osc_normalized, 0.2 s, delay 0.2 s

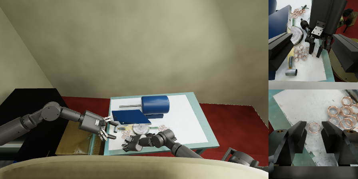R 451 76 21, 27 51 -81, 88 -47 0, 25. L 447 120 209, 2 -75 -67, -99 5 -10, 61. Base. Camera 115 -2 894, 69 3 -72, 3 -100 -1

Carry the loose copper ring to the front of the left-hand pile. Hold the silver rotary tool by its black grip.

[0.000, -0.011, 0.074, 0.013, 0.004, -0.010, 0.30, 0.000, 0.000, 0.000, 0.000, 0.000, 0.000, -0.62, 0.000, 0.000, 0.000]
